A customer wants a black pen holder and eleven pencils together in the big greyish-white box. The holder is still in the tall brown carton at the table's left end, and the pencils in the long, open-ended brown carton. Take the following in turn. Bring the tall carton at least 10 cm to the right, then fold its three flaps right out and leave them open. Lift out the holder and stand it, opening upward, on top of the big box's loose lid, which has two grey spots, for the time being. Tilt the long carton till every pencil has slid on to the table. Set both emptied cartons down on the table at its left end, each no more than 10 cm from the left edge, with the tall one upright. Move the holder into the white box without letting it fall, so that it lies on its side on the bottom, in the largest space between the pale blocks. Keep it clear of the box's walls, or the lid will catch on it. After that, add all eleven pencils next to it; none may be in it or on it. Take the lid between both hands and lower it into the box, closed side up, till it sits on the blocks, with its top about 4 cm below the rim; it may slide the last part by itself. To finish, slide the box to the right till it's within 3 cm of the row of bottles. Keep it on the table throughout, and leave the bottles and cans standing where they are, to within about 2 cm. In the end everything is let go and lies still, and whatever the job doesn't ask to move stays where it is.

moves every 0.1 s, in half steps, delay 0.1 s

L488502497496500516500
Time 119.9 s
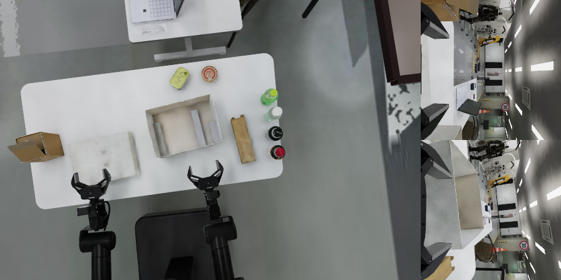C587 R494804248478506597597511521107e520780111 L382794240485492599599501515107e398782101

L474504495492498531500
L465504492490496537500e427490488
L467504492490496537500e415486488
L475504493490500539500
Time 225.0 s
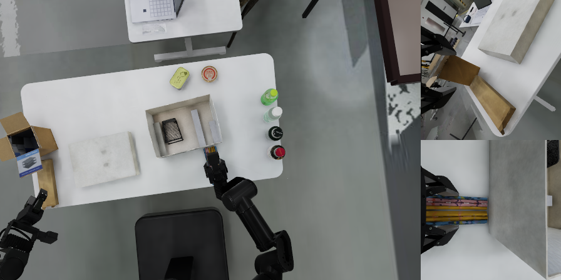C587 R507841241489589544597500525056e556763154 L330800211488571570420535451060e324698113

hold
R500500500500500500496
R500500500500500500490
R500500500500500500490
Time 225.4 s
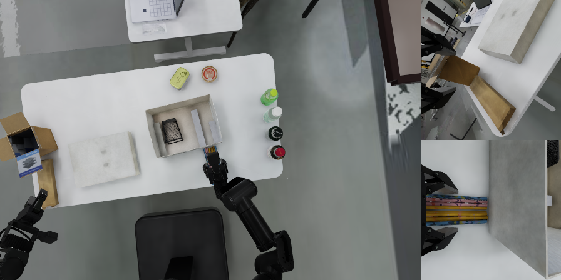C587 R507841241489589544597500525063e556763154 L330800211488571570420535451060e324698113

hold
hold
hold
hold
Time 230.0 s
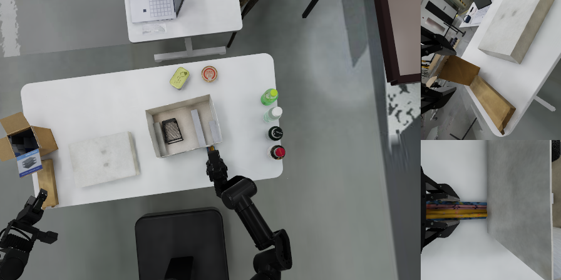C587 R508843243489589545597500525037e555763155 L330800211488571570420535451060e324698113

R501496494
R500496496
R502498500
R502500500
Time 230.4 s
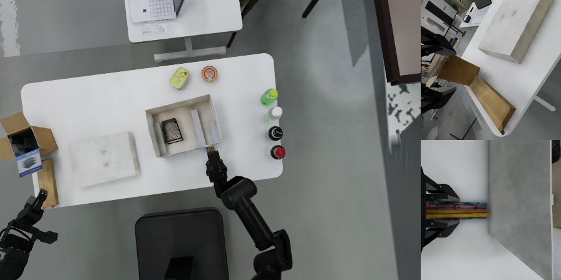C587 R507843243488589544597500525036e555763155 L330800211488571570420535451060e324698113

hold
R500500500
hold
hold
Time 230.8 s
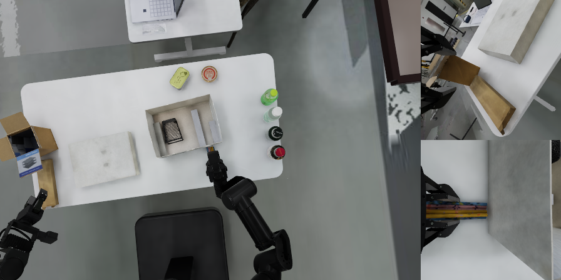C587 R508843243489589544597500525036e555763155 L330800211488571570420535451060e324698113

hold
hold
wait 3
R500500500500500502492
R500500500500498502492
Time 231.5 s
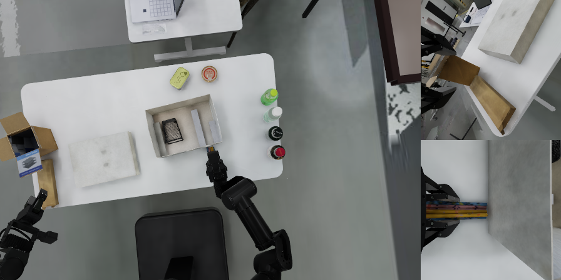C587 R508842243489589544597500525036e555763155 L330800211488571570420535451060e324698113

R500500498500498500492
hold
R502504498498500500504
R502502496
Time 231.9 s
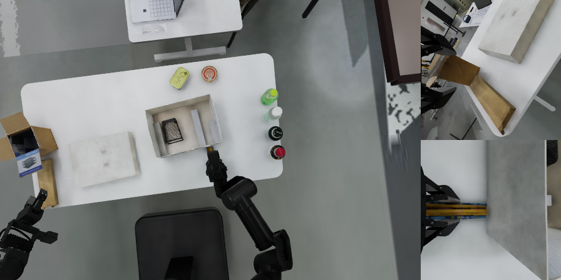C587 R507842243488589545597501525033e555763155 L330800211488571570420535451060e324698113

R505500494
R505498494
R500500500
R500500500
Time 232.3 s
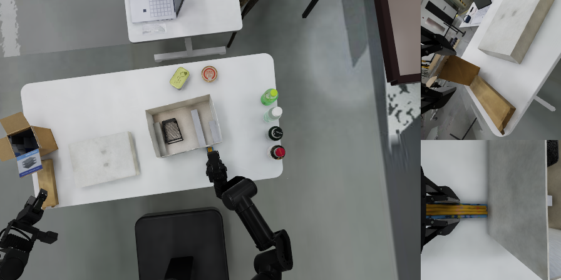C587 R507842242487589544597501525031e555763155 L330800211488571570420535451060e324698113

hold
hold
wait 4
R500498498500500500505
R500494498
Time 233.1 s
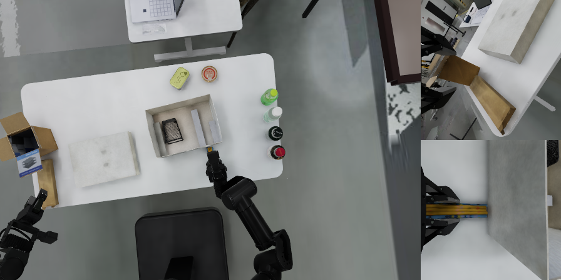C587 R507842242488589544597501525030e555763155 L330800211488571570420535451060e324698113

R502492498
R502492498
R504492498
R504492500
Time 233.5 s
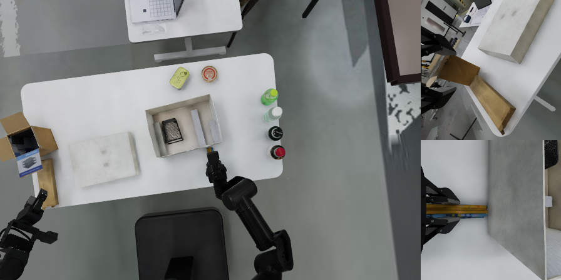C587 R507841242488589544597501525026e556763155 L330800211488571570420535451060e324698113

R504492500
R502492502
R502492502
R504492502
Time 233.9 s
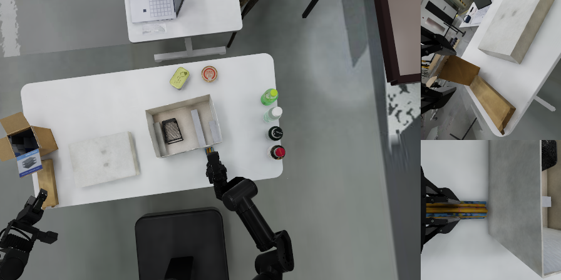C587 R507840241488589543597501525026e556762154 L330800211488571570420535451060e324698113

R504494502502500498514
R504496502
R502496502502500500495
R502498502502502500490
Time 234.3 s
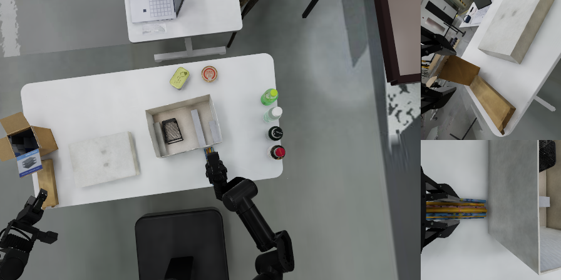C587 R507839241488589544597501525036e557762154 L330800211488571570420535451060e324698113

R502498502500502500491
hold
R498498502
R498498504
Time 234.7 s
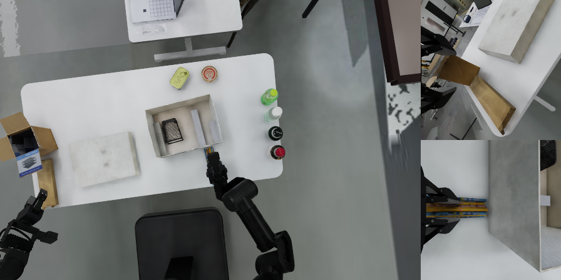C587 R507839241488589544597500525026e557762154 L330800211488571570420535451060e324698113

hold
hold
hold
hold
R498502498500500500519
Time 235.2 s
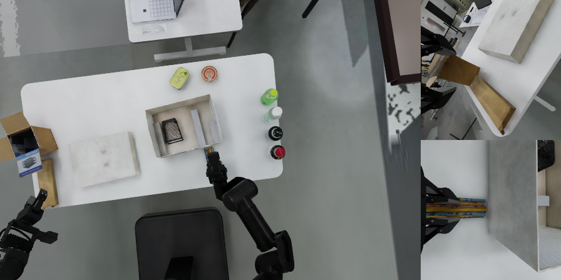C587 R507839241488589544597500525026e556762154 L330800211488571570420535451060e324698113

R496506496500500500519
R494510495500498498533
R495512491500498498523
R495514493500500500517
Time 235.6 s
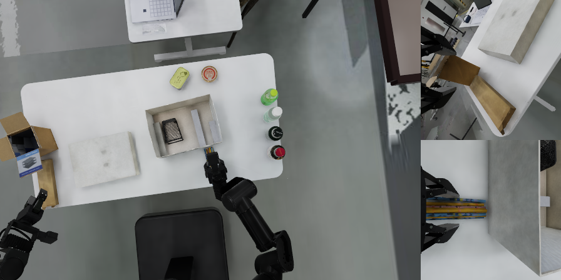C587 R507840241489589545597500525056e556763154 L330800211488571570420535451060e324698113

R498516496500500500506
R499516494
R499514494
R498516496
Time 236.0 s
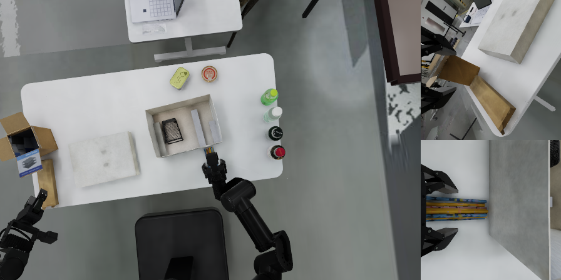C587 R506842241489589545597499525067e555763154 L330800211488571570420535451060e324698113

R498516496
R498512496
R498510498
R498510498
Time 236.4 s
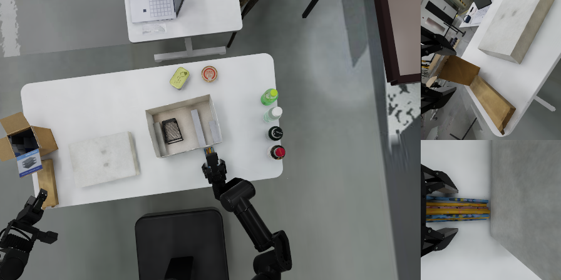C587 R506844241489589545597500525067e555764154 L330800211488571570420535451060e324698113

R498510498
R500500500
R500500500
hold
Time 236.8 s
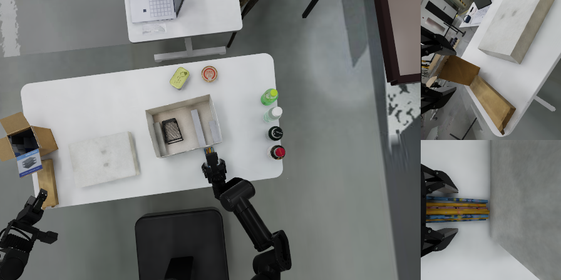C587 R506844241489589545597500525067e555764154 L330800211488571570420535451060e324698113

hold
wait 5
R500496498500500500492
R500492496500500500492
R502494498500502502484
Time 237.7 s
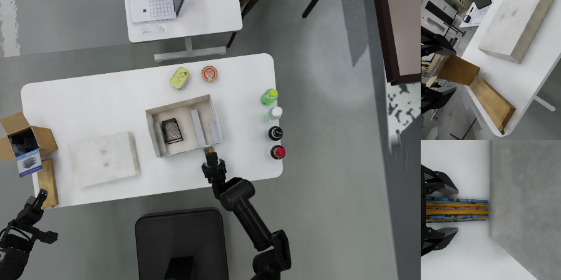C587 R506844241489589545597500525063e555764154 L330800211488571570420535451060e324698113

R504500498500502500484
R504502498500500500487
R504500498500500500494
R502502496
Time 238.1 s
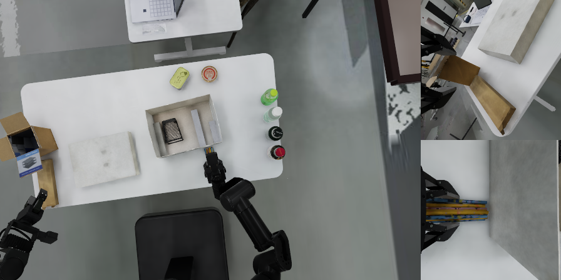C587 R506843241488589545597500525046e555764154 L330800211488571570420535451060e324698113

R502502496
hold
hold
R500500498500500500492
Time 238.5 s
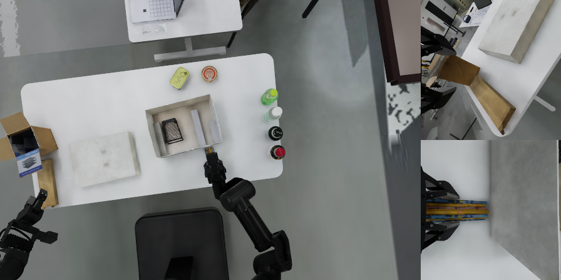C587 R506843241488589545597500525045e555764154 L330800211488571570420535451060e324698113

R500500498500500500492
R498500498500500500492
R498502498500500500495
hold
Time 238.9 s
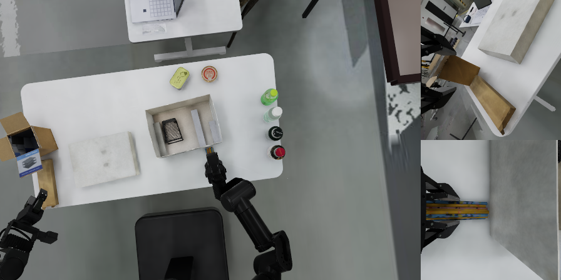C587 R506843241489588545597500524039e555764154 L330800211488571570420535451060e324698113

hold
R498498496498500500506
R499496494
R500496498
R500496502
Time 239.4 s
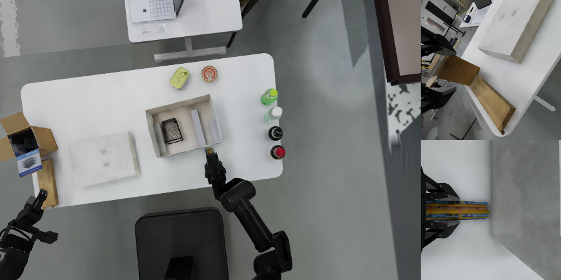C587 R506843240489589544597500524038e555764153 L330800211488571570420535451060e324698113

R500496502
R500496504
R500500500
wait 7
R500496500
R500494498
R500492498
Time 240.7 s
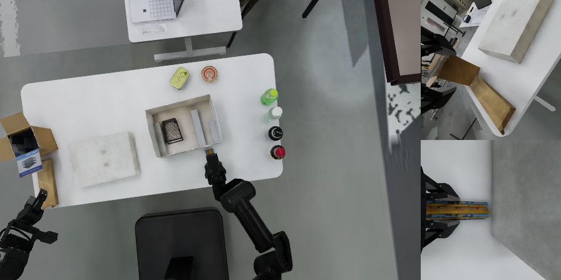C587 R506843240489589544597500525038e556764153 L330800211488571570420535451060e324698113

R500490498
R500492500
R500492500
R500492500
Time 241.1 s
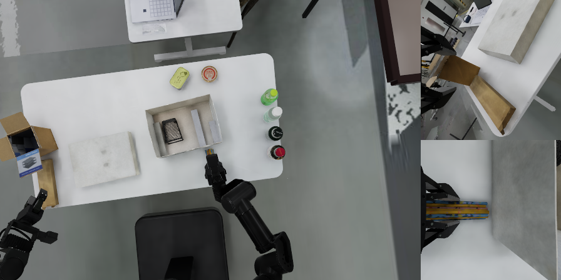C587 R506841239489589544597500525038e556763153 L330800211488571570420535451060e324698113

R500492500
R500494500
R500494500
R500494500
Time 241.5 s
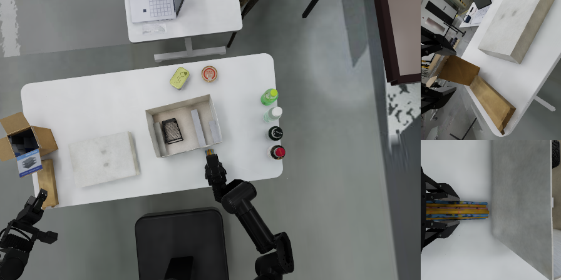C587 R506840239489589544597500525038e556763152 L330800211488571570420535451060e324698113

R500496502
hold
hold
R500468502498498500508
R500438502
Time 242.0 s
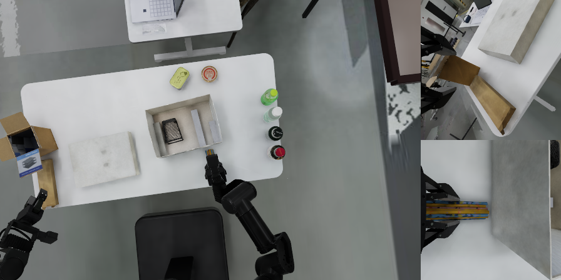C587 R506840238489589543597500525038e557763153 L330800211488571570420535451060e324698113

R503402510
R503388506
R503380508
R501380508
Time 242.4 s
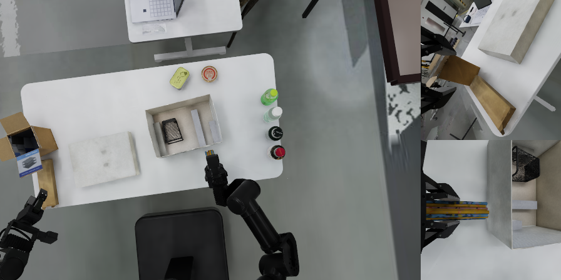C587 R506821238488590542597501525038e560759154 L330800211488571570420535451060e324698113

R496390518
R493402525
R480436548
R472468565504500502500
